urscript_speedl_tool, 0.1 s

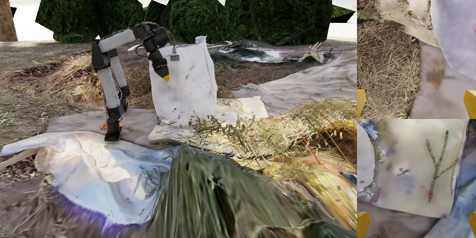R -54 308 1686, 47 88 2, 6 -2 -100, 94. L -109 333 2272, 41 91 0, 4 -2 -100, 94. Camera 628, 0 29 96, 100 -1 0

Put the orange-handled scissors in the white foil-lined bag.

speedl(in_tool([0.000, 0.000, 0.000, 0.00, 0.00, 0.00]), a=5) # right
rq_move(0) # right
speedl(in_tool([-0.079, 0.053, -0.007, -0.04, -0.04, 0.20]), a=5) # left
rq_move(13) # left
